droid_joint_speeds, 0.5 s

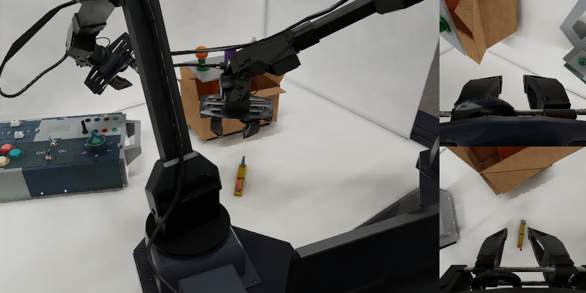R joints 64 29 0 -29 62 103, 281 93 118, 39 -13 -91, -40 -91 -4, 44. L joints 12 19 12 -63 47 37, 511 262 188, 52 -56 -65, -4 74 -67, 29. Camera -395 415 586, 76 -33 -56, -39 -92 0

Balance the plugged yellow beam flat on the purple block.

[0.08, 0.13, 0.02, 0.04, 0.00, 0.35, 0.35, 0.00, 0.00, 0.00, 0.00, 0.00, 0.00, 0.58]
